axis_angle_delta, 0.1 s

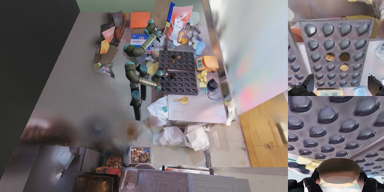R 428 164 257, 58 50 -65, -65 76 0, 63. L 153 648 412, 50 5 -86, -9 100 0, 88. Camera 302 -1030 1828, -10 45 -89, 97 23 0

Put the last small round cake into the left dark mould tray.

right position: -2.0 7.8 -1.0; rotation: 0.04 -0.06 1.00 6.6; gripper: 3.0
left position: 0.0 0.0 0.0; rotation: 0.39 -0.27 -0.88 0.1; gripper: 8.7
